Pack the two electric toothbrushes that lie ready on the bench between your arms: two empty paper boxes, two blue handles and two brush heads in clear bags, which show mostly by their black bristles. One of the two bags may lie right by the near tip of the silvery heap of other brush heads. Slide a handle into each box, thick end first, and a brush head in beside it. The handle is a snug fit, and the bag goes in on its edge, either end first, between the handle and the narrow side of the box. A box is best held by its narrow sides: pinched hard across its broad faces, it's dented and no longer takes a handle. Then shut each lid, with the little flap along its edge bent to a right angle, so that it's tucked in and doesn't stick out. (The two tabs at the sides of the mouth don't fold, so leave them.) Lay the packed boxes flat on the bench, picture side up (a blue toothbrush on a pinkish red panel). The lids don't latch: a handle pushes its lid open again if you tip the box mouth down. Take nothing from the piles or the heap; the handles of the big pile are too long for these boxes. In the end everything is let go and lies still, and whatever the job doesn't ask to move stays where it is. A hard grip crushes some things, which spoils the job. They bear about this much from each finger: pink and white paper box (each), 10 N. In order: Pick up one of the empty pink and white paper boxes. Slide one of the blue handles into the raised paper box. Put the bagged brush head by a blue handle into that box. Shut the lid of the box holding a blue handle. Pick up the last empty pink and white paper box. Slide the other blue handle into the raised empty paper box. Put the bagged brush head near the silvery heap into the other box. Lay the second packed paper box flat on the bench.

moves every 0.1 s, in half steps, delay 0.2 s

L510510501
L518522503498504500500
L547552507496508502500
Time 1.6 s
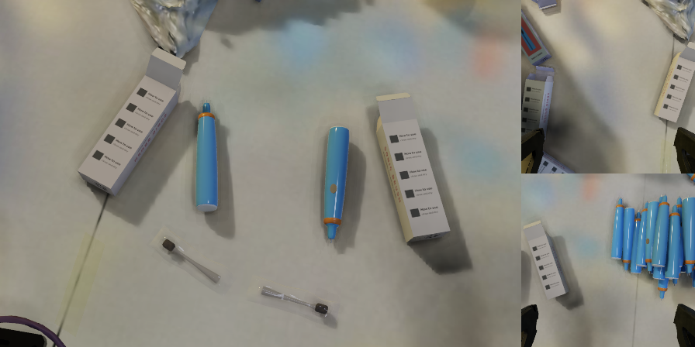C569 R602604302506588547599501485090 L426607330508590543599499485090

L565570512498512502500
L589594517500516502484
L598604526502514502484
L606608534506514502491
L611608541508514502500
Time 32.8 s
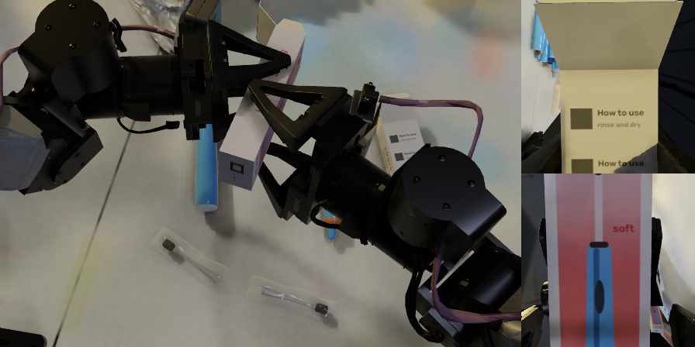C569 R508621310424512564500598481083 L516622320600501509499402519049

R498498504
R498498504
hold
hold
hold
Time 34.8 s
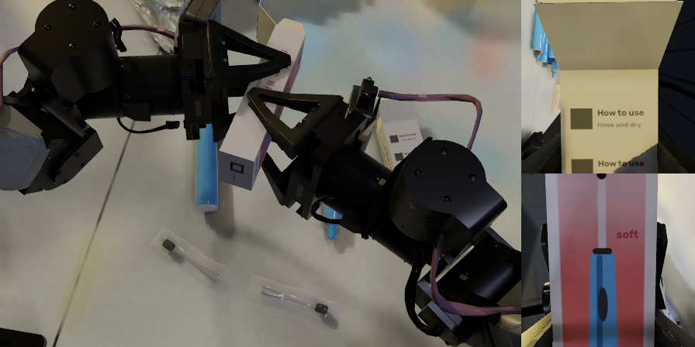C569 R508620310423512563500598481049 L516622320600501509499402519057

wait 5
L492500498
L484500497
L460500494
L437502490
R502500500 L433504484
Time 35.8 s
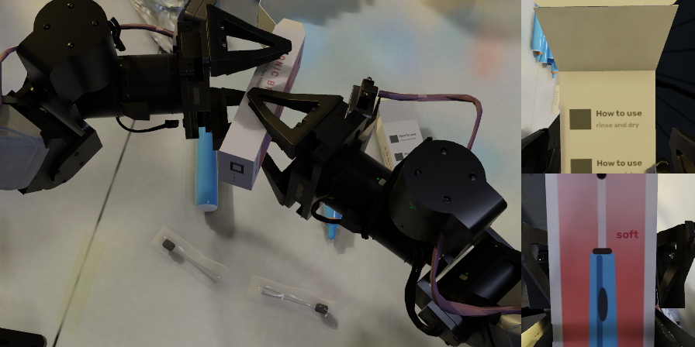C569 R508620310423512563500598481049 L515622321600501510499402518083

L443506479
R514508501502496496500 L465508478498508502500
R528514500504492494500 L481510479496508502500
R562532500507482486500 L493512482496506502500
R586550493509472477500 L497516484496504504500
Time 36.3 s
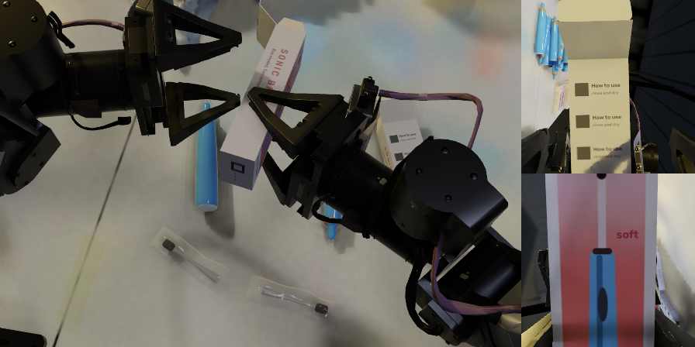C569 R509620311423512563500598482049 L505620321599500512497401517083

R607572484508460471500 L503524486497504512500
R611584473508448465500 L509530483499502520500
R606592462506440464500 L521542483504502534469
R597594454504436466500 L535550484507500546469
R575580451502438472500 L547564485514498563483
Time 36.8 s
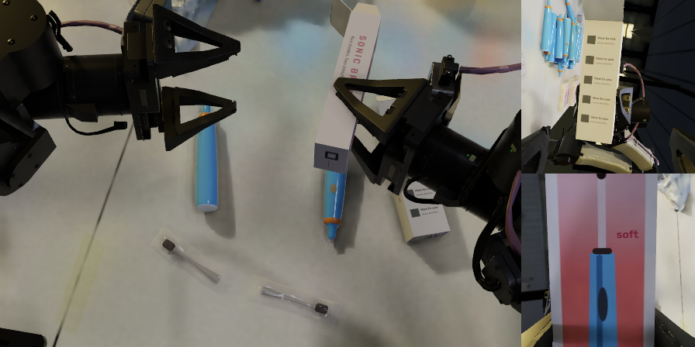C569 R532626317420518558515598491049 L505622319599504510503401516076

R559564450501444480500 L551584485517494577500
R547556447499450486500 L555610481520492599500
R541554445497456490500 L553630479523490613500
R545552447495462490500 L549646481526488625500
R549548447494464492500 L535660484526484633500
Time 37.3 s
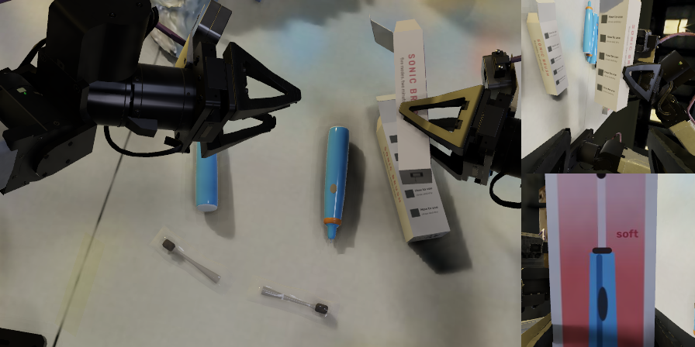C569 R551638318414533539537593504049 L519627314592537510537407502052

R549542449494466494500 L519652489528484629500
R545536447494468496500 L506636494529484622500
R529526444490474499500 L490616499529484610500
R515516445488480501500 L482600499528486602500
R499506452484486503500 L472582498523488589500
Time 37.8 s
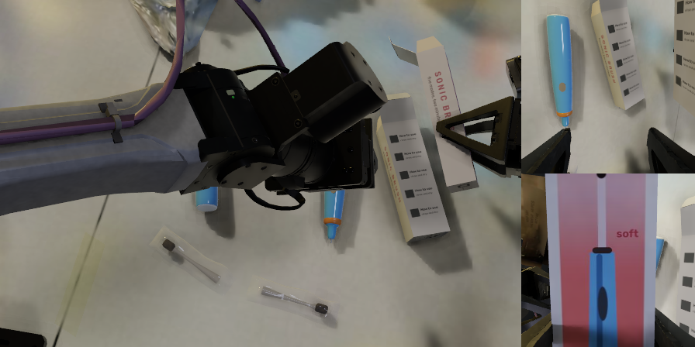C569 R565646318413541526546587516049 L537647307552583521586449489052

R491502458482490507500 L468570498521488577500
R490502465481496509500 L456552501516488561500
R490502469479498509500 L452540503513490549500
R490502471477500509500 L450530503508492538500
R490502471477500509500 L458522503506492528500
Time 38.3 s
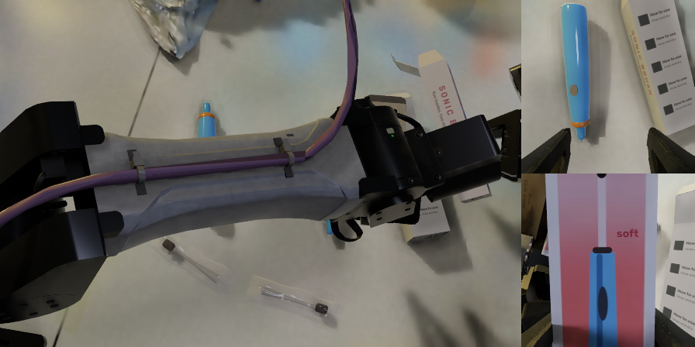C569 R567647315412543521547585523049 L543658306517593533598487487052

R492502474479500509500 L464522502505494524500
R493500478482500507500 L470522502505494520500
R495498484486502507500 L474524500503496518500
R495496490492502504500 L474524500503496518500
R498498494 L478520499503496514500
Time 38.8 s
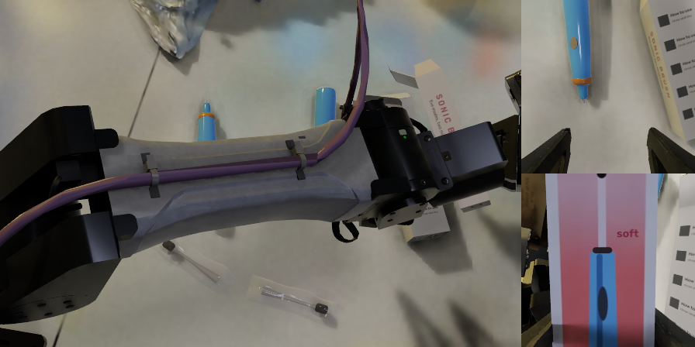C569 R566648313411542517545588517049 L540658306509593535599494488052

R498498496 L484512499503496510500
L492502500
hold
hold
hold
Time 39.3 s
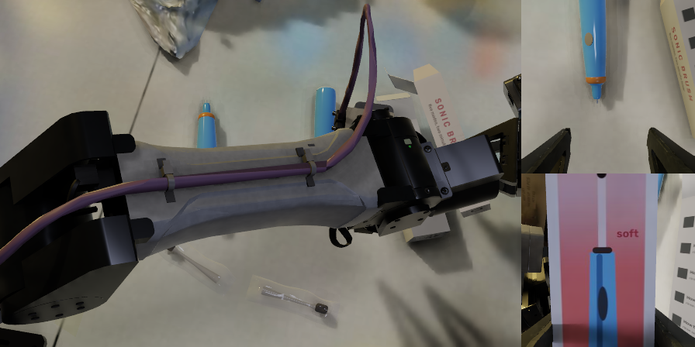C569 R566648312411542516544589514049 L537661306503593537600501490052

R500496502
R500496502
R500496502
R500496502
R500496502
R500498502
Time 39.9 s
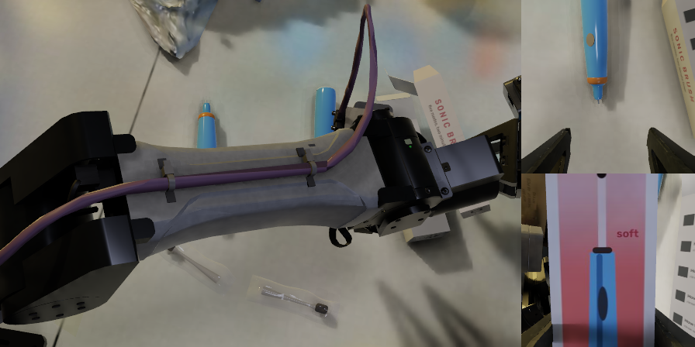C569 R565648311410541516544589513049 L537661306502593537600501490052

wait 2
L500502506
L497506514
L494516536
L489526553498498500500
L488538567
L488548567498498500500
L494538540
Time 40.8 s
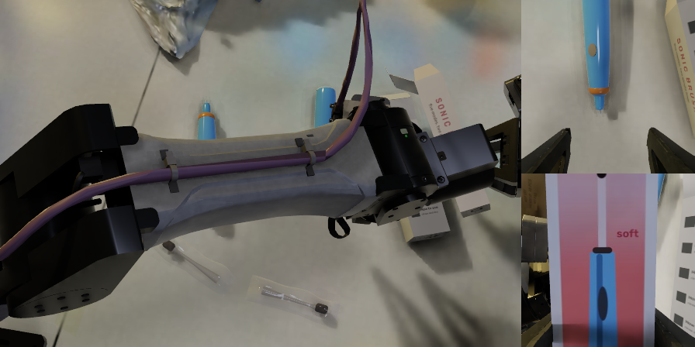C569 R565648312410541517543589514049 L536663311502593537600502492052

L497546518
L498548506
L500550502
L500548502
L502542500
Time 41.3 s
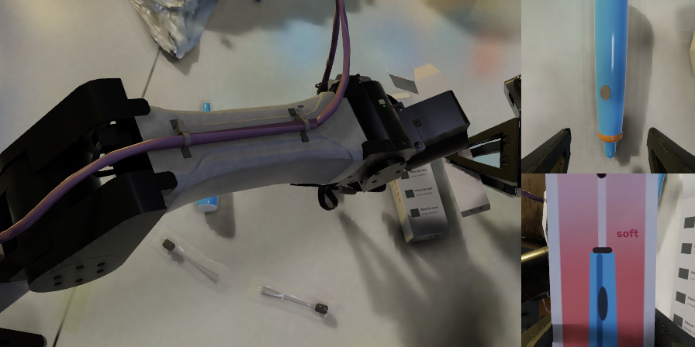C569 R566648312410541517543589514049 L534669319500593538600502494052

L502536498
L502532498
L500532498
L498528496
L496528496
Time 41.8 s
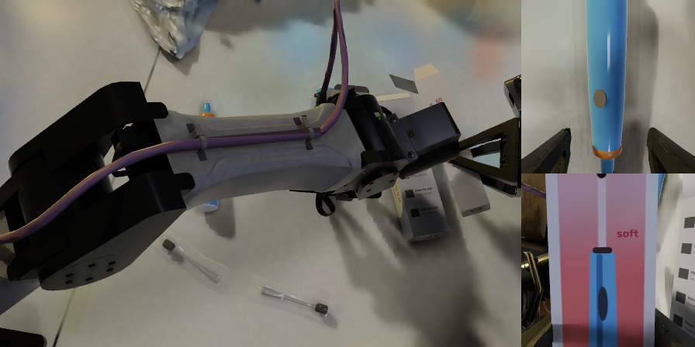C569 R566648312410541517543589514049 L535675319501592538600502493052

L496528496
L496526496
L496524494
L496518494
L496516496
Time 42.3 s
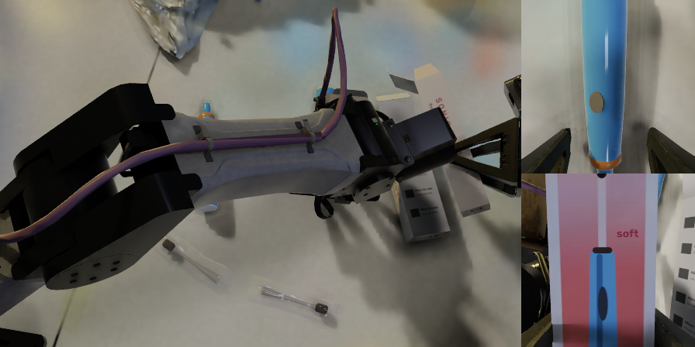C569 R566648312410541517543589514049 L535677319501592538600501493052

L494514496
L494514496
L496512494
L498506498
hold
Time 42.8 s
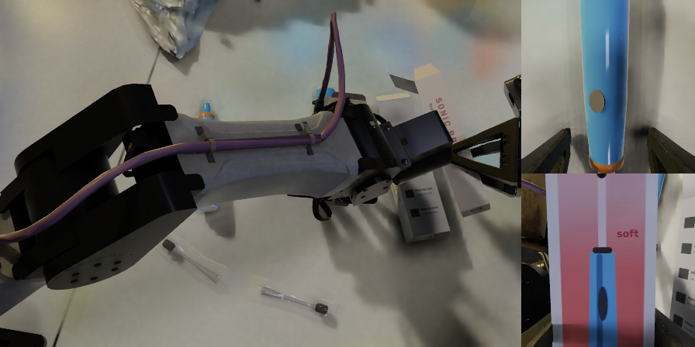C569 R566648312410541517543589514049 L535679319501593537600502492052

hold
hold
L496502500
L496502500
L496502498
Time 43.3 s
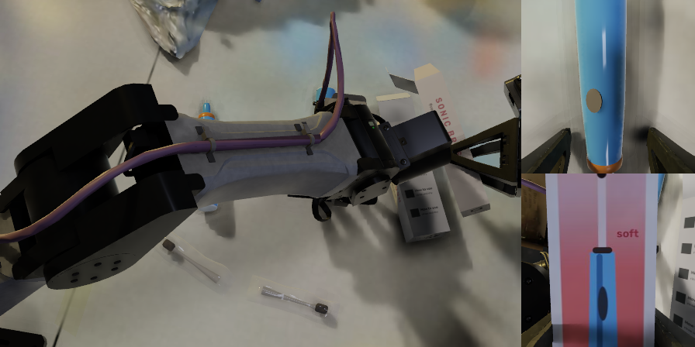C569 R566648312410541517543589514049 L535679319502593537600501492052

L496502498
L496502498
L496502500500498502460
L496502498500498502460
L496502498500498502467
L496502498500498502479
L496502498498498502479
L496502498500500502479
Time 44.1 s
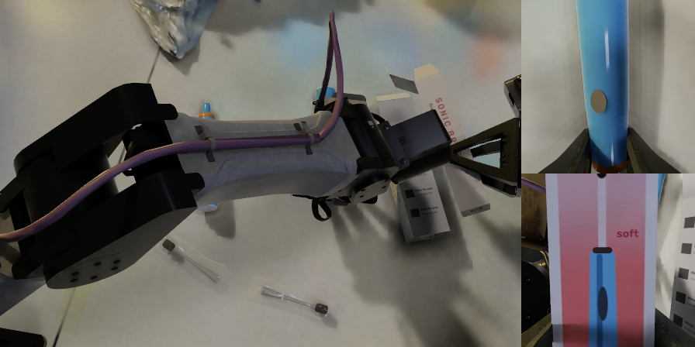C569 R566648312410541517543589514049 L535679319502593537600501492022

L496502498
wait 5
L498490498
L498478498
R496502498502500498500 L494448504498504502490
R494506496504500496500 L490420509498510504490
R481518489509500489500 L478404527494532508490
R473530484515502483500 L475390548494552506490
R444546469520498473500 L462380568494580506490
R426558466528496462500 L453374581494602506490
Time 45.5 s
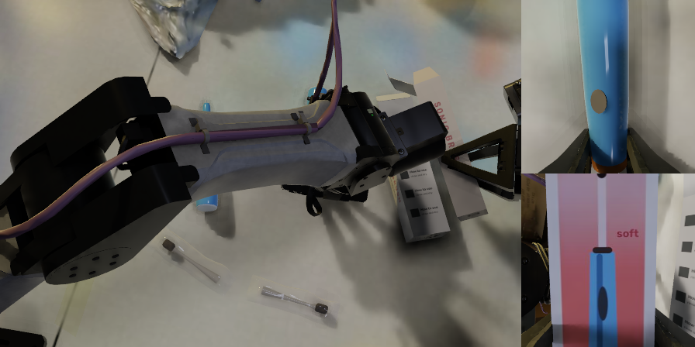C569 R564649310411542519545588516049 L530677319496595532598509485022

R394546464522482465500 L443380578496620506490
R374530470514470471500 L438390568498632506490
R373490486494458494500 L437398556504640504490
R383464489475452512500 L441398552510644501490
R418456503469462518500 L441396546518644497490
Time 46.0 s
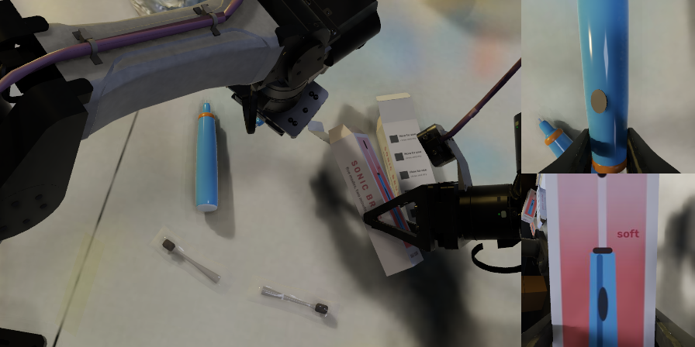C569 R542655295416553507552578535049 L514663335503597522575513435022

R442458497471470522500 L443392546524644493490
R469476480477482515500 L442392540531644490490
R483488479483488511500 L444392535537644490490
R489494487488494507500 L444394527543642489490
R492498494494496504500 L445394523549640489490
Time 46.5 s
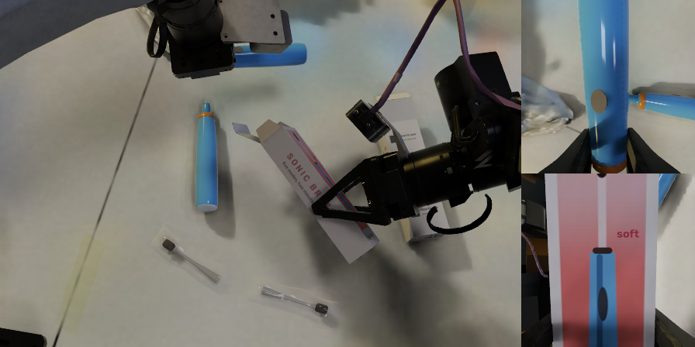C569 R528648296413545483538586534049 L495652345515597517507516401022

R492500500496496502500 L457404513551628489490
R492500502 L470412504551618489490
R492500502 L507432486545592489490
R496500500 L539448476539570488490
L555458475529546486490
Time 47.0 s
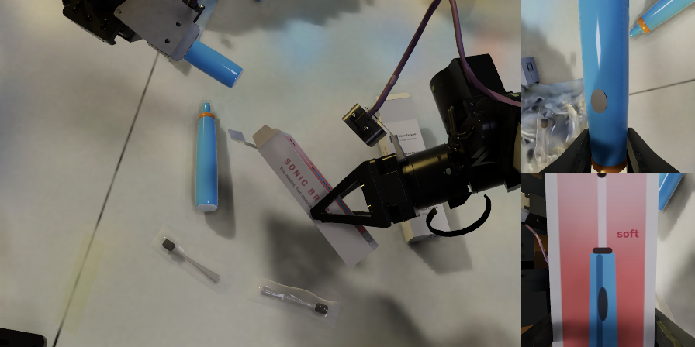C569 R528648295412543480536588532049 L479643349528594518443531424022

L557458485523530485490
L546452501521518483490
L535450508519510481490
L529448510517508483490
L527446508517506483490
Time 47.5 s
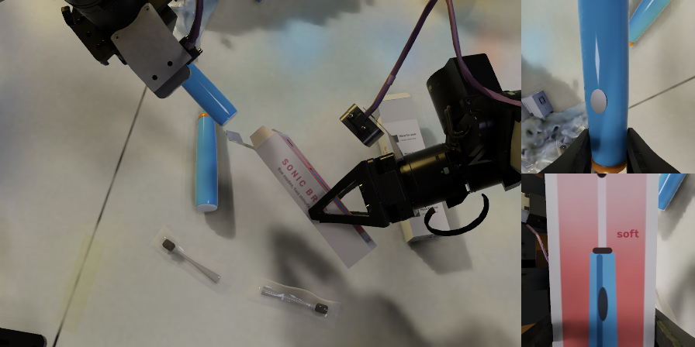C569 R527648295412543479535588532049 L483644343531593517427535441022

L527444508517506483490
L527444508517506483490
L524452507513506485490
L518468505507504490490
L512486505504504494490
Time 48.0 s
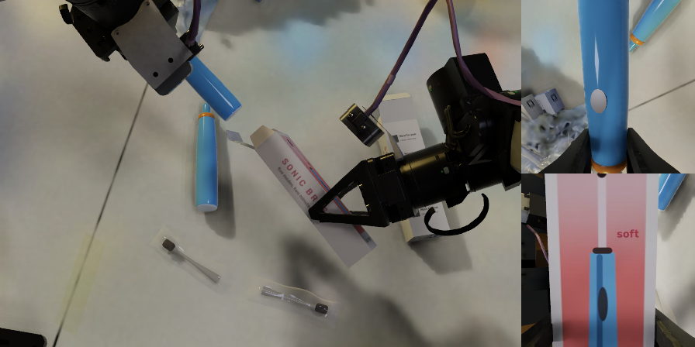C569 R527648295412543479535588532049 L484640344535591521428541444022

L506492506
L502494506
L500496506
L498498504
hold
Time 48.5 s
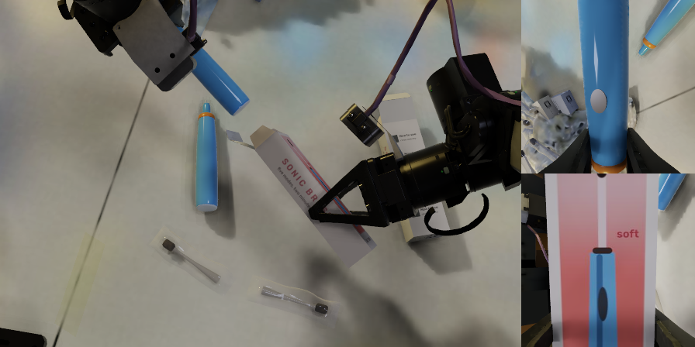C569 R527648295412543479535588532049 L486638344539589522428545447022

L498504500
L498504500
L498504500
L498504500
L498504500
L498504500
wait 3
L504504496
L506504492
L509504489
L513506485
L511506485
L509506483500498502490
